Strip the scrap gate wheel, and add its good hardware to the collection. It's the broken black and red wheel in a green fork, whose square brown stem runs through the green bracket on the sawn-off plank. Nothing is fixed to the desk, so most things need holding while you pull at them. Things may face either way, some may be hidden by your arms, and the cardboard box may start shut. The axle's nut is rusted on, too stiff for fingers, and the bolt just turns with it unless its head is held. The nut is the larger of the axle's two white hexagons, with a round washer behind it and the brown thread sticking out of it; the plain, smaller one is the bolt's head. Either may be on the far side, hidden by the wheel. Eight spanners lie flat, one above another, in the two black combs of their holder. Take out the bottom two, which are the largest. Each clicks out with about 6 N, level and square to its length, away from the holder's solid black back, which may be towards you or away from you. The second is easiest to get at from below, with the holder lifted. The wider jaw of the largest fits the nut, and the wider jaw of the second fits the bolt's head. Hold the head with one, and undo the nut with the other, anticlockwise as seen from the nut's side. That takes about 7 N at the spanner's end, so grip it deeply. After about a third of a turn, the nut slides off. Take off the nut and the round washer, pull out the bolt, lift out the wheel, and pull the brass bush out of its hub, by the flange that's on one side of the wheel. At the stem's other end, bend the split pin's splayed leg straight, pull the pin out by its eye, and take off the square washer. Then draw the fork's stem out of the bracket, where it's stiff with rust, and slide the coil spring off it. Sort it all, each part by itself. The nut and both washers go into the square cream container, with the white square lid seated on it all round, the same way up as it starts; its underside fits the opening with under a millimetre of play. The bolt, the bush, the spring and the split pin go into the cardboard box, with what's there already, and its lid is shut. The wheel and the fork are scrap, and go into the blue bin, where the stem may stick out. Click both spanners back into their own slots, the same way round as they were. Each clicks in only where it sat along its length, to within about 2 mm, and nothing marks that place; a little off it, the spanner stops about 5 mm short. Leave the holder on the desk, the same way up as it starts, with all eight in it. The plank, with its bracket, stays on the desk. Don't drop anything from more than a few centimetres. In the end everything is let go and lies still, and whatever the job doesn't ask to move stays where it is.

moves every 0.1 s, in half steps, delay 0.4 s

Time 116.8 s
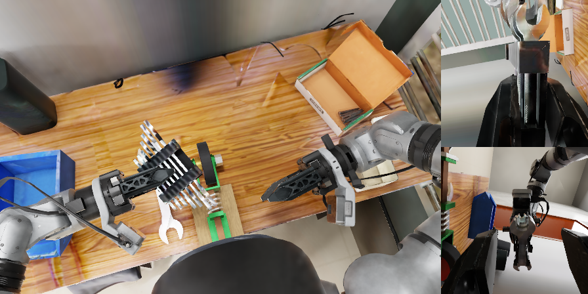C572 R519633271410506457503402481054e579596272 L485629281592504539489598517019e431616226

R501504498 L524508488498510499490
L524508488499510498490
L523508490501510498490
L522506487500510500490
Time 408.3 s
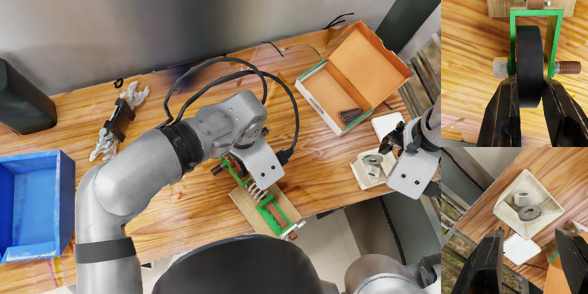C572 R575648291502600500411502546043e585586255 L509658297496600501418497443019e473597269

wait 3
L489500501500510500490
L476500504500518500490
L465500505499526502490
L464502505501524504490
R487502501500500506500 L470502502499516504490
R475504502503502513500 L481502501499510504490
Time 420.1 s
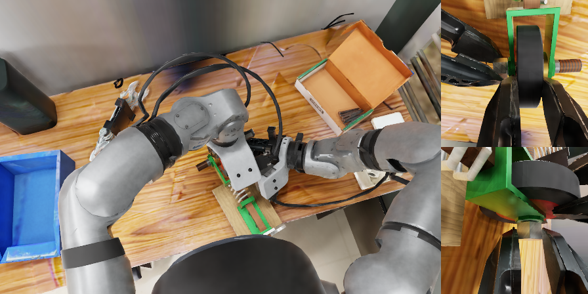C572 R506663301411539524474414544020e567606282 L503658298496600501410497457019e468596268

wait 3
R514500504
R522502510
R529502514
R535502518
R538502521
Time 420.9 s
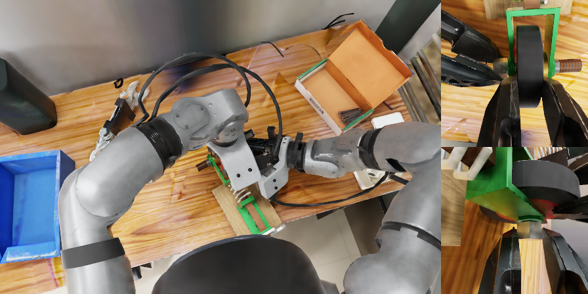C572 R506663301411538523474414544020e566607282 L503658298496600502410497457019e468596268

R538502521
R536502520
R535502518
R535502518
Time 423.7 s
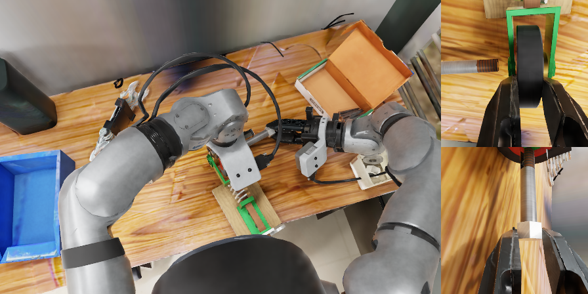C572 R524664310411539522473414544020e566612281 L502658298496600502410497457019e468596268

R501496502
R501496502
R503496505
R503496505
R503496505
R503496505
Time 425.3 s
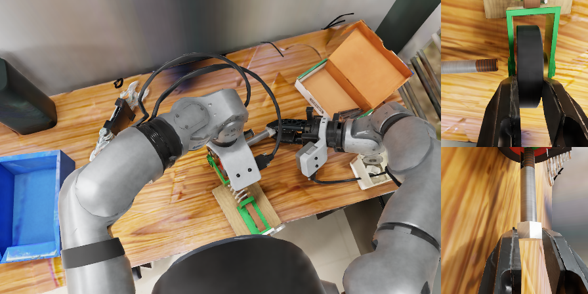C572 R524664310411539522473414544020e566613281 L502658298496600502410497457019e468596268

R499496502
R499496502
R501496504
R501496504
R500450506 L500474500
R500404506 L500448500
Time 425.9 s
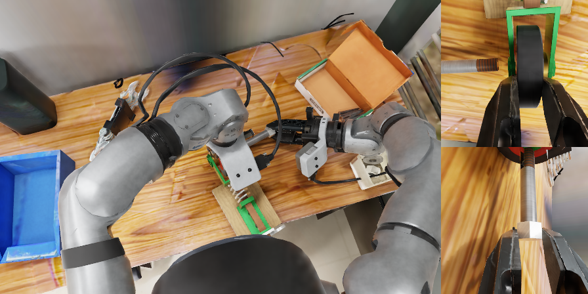C572 R524664310410539522473414544020e566612281 L502658298496600502410497457019e468596268

R510404509494514500490 L501430498
R512442501483522502490 L505428495
R521482506479528501490 L505446495498496491490
R525492515483530502490 L503462497500490485490
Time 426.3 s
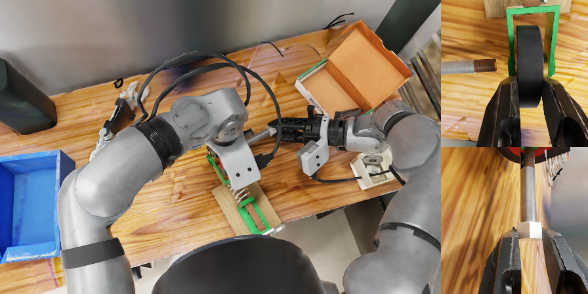C572 R525660311411540523472414543020e568609280 L502656298495600502410497457019e468595268

R523500516485530500490 L501474498500486484490
R526498519485530500490 L501482498501484482490
R526498519485532500490 L502486501502480478490
R526498519485530500490 L500490500502478478490e471488486
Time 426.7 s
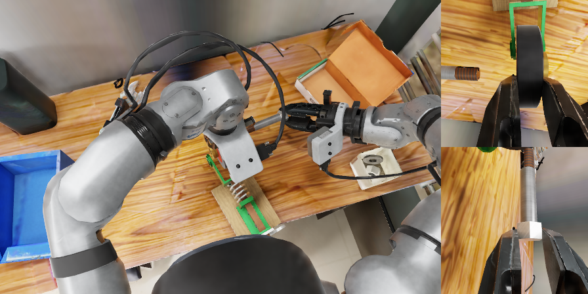C572 R528650313415543530477418552020e574598277 L502645299497600502410498455019e466590266

R526498519485530500490 L501494498500478475490
R526502517484530500490 L499496498500476475490
R526500517485530500490 L498494501500476475490
R528500518485532500490 L500496500500476477490
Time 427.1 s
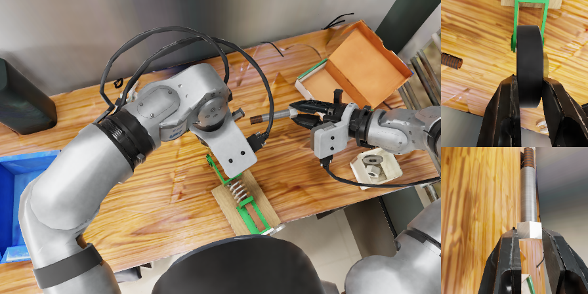C572 R533650315422547541486423562020e576595274 L500642299507600504416508446019e461589264

R528502518485532500490 L500496500500478475490
R526502517485530500490 L502494501502478476490
R527502515484530500490 L502494501502478476490
R529502516484530500490e513494481 L504492501503478474490
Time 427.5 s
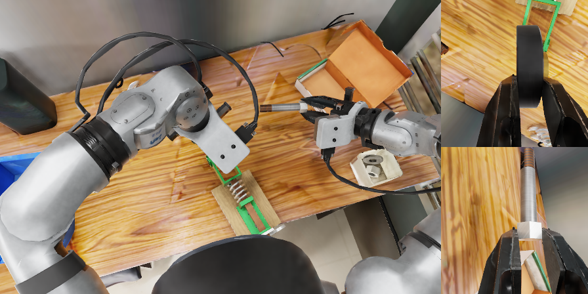C572 R537651318430552549497429570020e578593272 L498641300519598507427519434019e455588262

R527502515485530500490e511496482 L502492501502478476490
R524498519487528501490 L502492501502478476490
R519494522487528501490 L504490501503478474490
R524496519487528501490 L502490501503478474490
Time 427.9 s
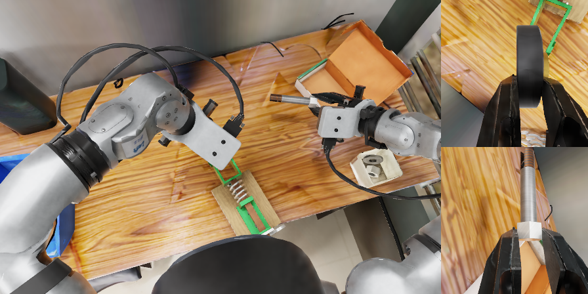C572 R543652321441558556509436576020e579591269 L496641301530595512441528425019e450589259

R524498519485530500490 L504490501503478474490
R524498517485530500490 L504490501503478474490
R524498517485528500490 L503490503502478476490
R524498517485528500490 L501488502502478476490
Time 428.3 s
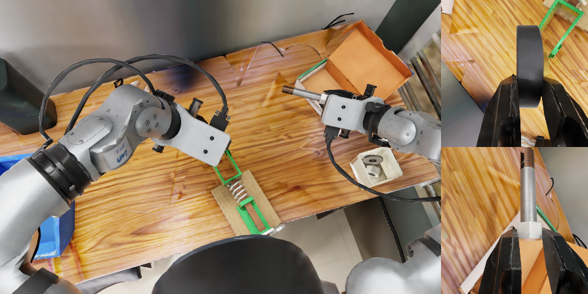C572 R548653324452564560521442579020e581590267 L495640302540590519457536418019e445590255

R524498519487530501490 L503488503503478474490
R524496519487530501490 L501488502503478474490
R519498515487526501490 L504490501504480476490
R514496516489522501490 L504488501504482478490
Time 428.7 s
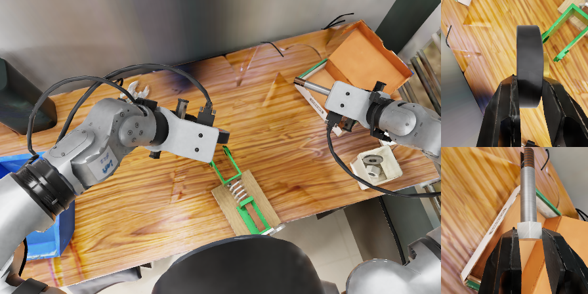C572 R553653326464571561534449579020e581589267 L493639302548584526474542413019e441591251

R516496517490520499490 L504490501503484480490
R516494517492520500490 L506490502503486482490
R507494514496512501490 L506490502503492488490
R505492514498510501490 L504488501503484480490
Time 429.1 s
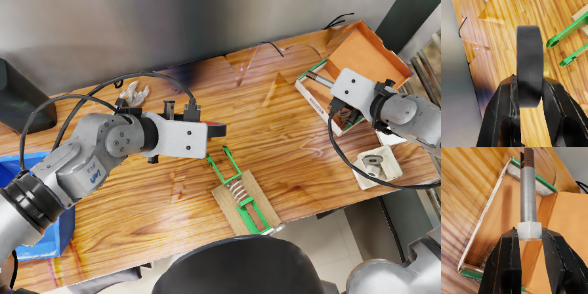C572 R558654329475576560547456576020e580588267 L491638303554576535493546411019e438593248

R502492515498510501490 L499486504505476474490
R500492515498508501490 L501488502502480476490
R497490512 L504486501504482478490
R493488511 L503486503504482476490
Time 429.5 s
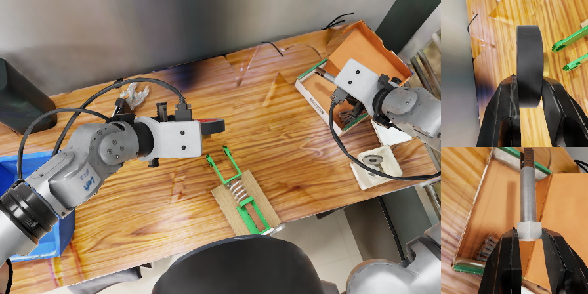C572 R562655330482580557555460573020e579588269 L490637304557571541505547412019e437594246

R491488510 L501488502504480476490
R493490511 L503486503504482476490
R493490511 L506484502506482477490
R491488510 L504484501507482475490
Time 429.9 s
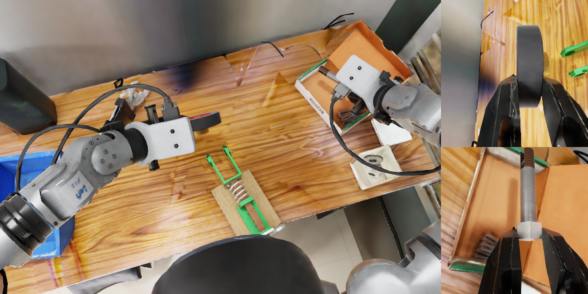C572 R563655331485582556558461572020e579588269 L488636305558564550523546414019e435596243

R491490510 L506486500505488481490
R491490510 L506484502505486481490
R491490510 L504484501503484480490
R491490510 L502486501504480476490
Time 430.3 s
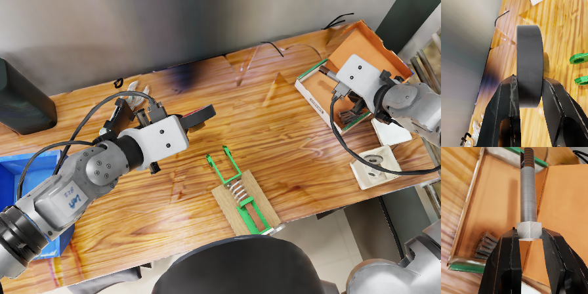C572 R563655331485582556558461572020e579588269 L486636306558556559540544419019e433597240

R489490510 L504488501503488480490
R492492508 L506486502505488481490
R493494504 L503484503506484479490
R495494505 L499484502506480477490
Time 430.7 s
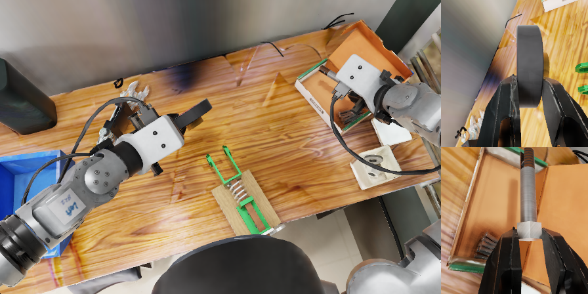C572 R563655331485582556558461572020e579588269 L485635306556550566552541425019e432598238

R495496503 L504484499505486481490
R495496503 L509486498503494488490
R495496503 L511488497502500494490
R495496503 L511492497
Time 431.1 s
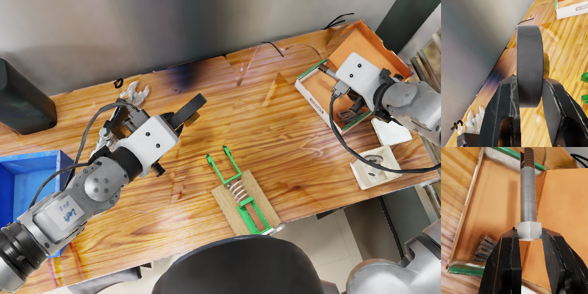C572 R563654332485581557558461571020e578588269 L483634307553543573564536432019e432600237

R495496503 L511490497
R495496503 L511490499
R497496503 L511490499
R498498501 L511490499
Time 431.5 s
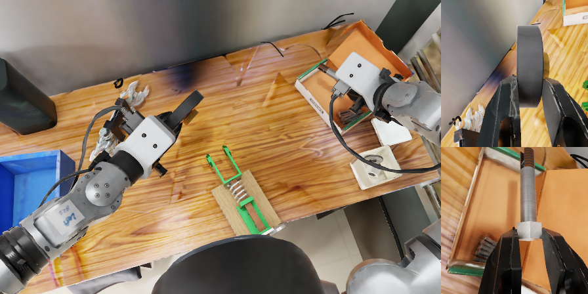C572 R562654332485581557558461571020e578588269 L483634307551540576569533436019e432601236

L511490499
L511490499
L509492498
L507494498
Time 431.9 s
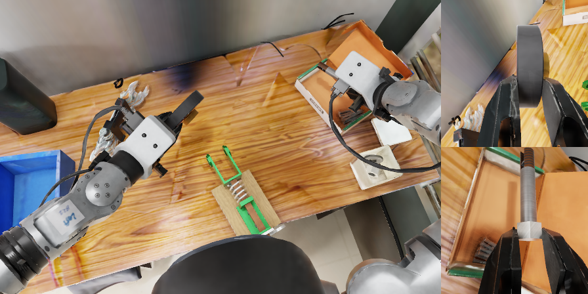C572 R562654332484581557558461571020e578588269 L483634307551540576569533436019e432600236

L505498497
L504498499
hold
hold
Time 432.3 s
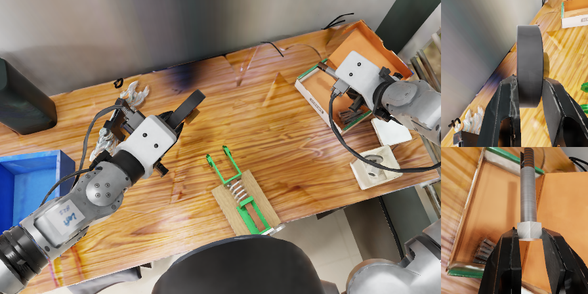C572 R562654332484581557558461571020e578588269 L483633307552539576569533436019e432600236

R500512500
R501522502
R503528503
R509526505
R510524503
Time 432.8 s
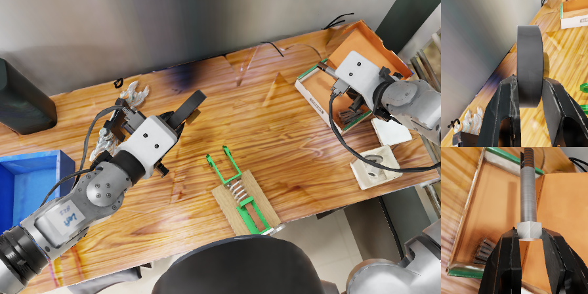C572 R562654332484581557558461572020e578588270 L484633307552539576569533435019e432600236

R510524503
R512522501
R512520501
R513518499
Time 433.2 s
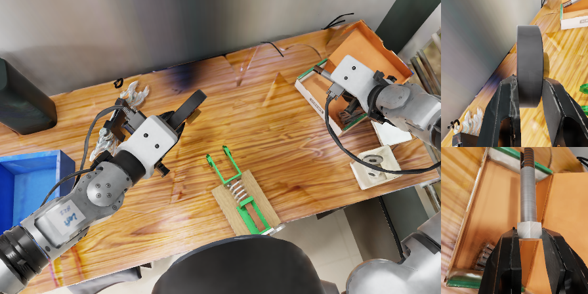C572 R561658333483581557557461572020e577590272 L484633307552539576569533435019e432600236

R511516499
R511516499
R511518497
R512520495
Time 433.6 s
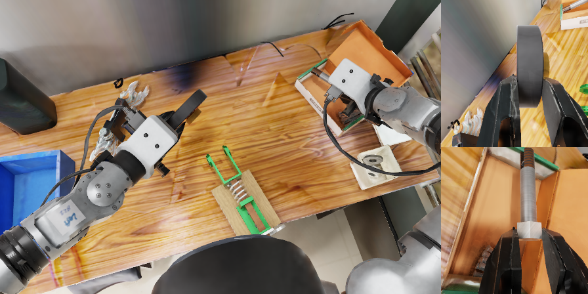C572 R561661333483580557557461572020e576592273 L484633307552539576569533435019e432600236

R511522490
R511524489
R511524489
R511526489
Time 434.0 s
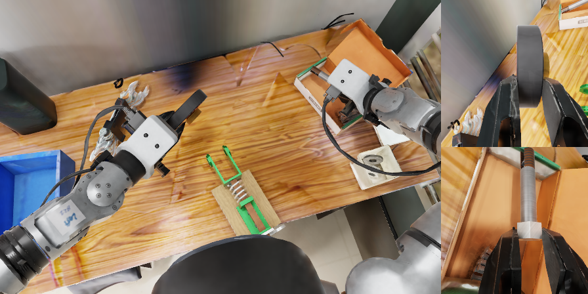C572 R561662334482579559558460571020e576593274 L484633307552539576569533435019e432600236

R509528488495502497490
R510528486495502497490
R510530486493502496490
R510528484491500495490
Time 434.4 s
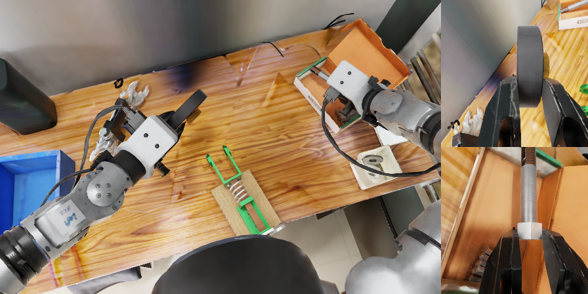C572 R561663335482578560558459571019e575594275 L484633307552539576569533435019e432600236

R510526484491500495490
R511522482490500497490
R510522480490500497490
R510522480490500497490
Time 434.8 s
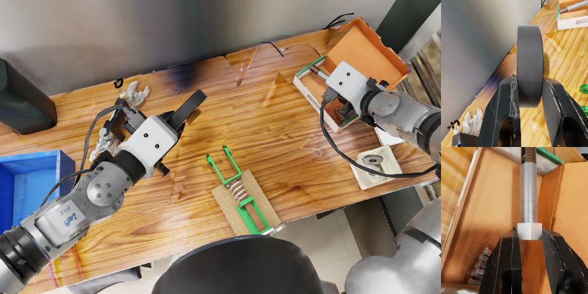C572 R561665336483577561559458569019e575595275 L484633307553539576569533435019e432600236

R510516486495502497490
R510508492
R510508492
R511508490
